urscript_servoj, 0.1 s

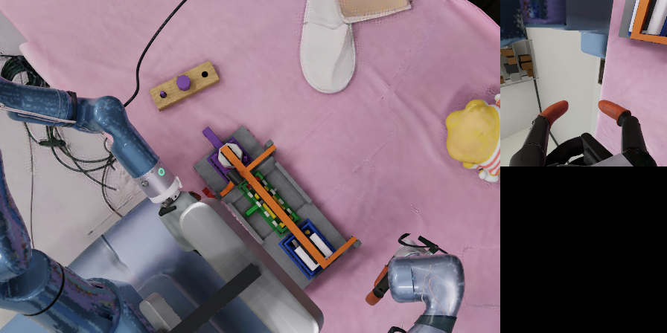R joints 75 -72 54 -72 86 83 -138, 354 -169 209, -76 -20 -62, 63 5 -78, 40, tips 28 99 120, 23 132 140, 4 69 73, -14 77 68, -33 79 67. L joints -23 -84 -36 -89 34 -42 153, 225 125 62, 37 0 -93, -35 -93 -14, 66, tips -16 81 132, -4 139 152, 7 71 81, 25 77 72, 45 80 77. Camera 223 -9 1374, 10 11 -99, 74 -67 0
servoj([1.3100, -1.2566, 0.9355, -1.2588, 1.4984, 1.4547, -2.4031]) # right
rq_move(156) # right
set_thumb([0.028, 0.099, 0.120]) # right
set_index([0.023, 0.132, 0.140]) # right
set_middle([0.004, 0.069, 0.073]) # right
set_ring([-0.014, 0.077, 0.068]) # right
set_little([-0.033, 0.079, 0.067]) # right
servoj([-0.3956, -1.4708, -0.6310, -1.5489, 0.5987, -0.7288, 2.6680]) # left
rq_move(85) # left
set_thumb([-0.016, 0.081, 0.132]) # left
set_index([-0.004, 0.139, 0.152]) # left
set_middle([0.007, 0.071, 0.081]) # left
set_ring([0.025, 0.077, 0.072]) # left
set_little([0.045, 0.080, 0.077]) # left

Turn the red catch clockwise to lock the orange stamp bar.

rq_move(144) # right
set_index([0.023, 0.131, 0.140]) # right
set_ring([-0.014, 0.077, 0.067]) # right
servoj([-0.4011, -1.5124, -0.6271, -1.4896, 0.6024, -0.7464, 2.6918]) # left
rq_move(66) # left
set_thumb([-0.016, 0.081, 0.131]) # left
set_index([-0.004, 0.138, 0.152]) # left
